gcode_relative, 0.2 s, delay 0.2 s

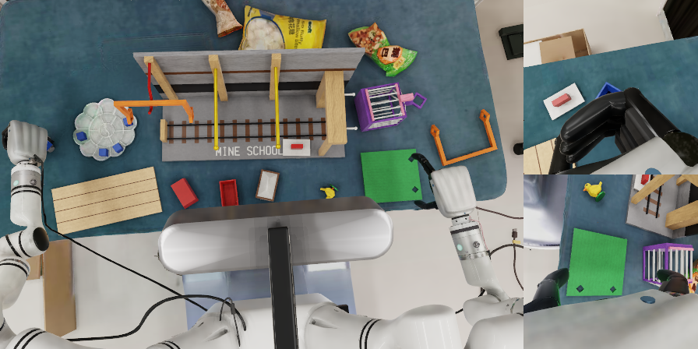R 292 -376 149, 34 39 -85, 91 8 40, 105, tips -2 71 141, -9 166 143, -18 70 92, -34 75 80, -51 77 69. L 473 570 107, 9 52 -85, 97 -22 -3, 50, tips 0 91 126, 16 135 147, 20 69 88, 37 74 78, 53 78 69. Camera 193 3 1127, 15 -1 -99, -10 -100 0

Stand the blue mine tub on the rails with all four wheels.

T2 G91 G1 X-2.0 Y6.9 Z1.3 A-6.9 B0.7 C6.8 S60.7
T2 M100 (index) -0.1 1.3 0.0
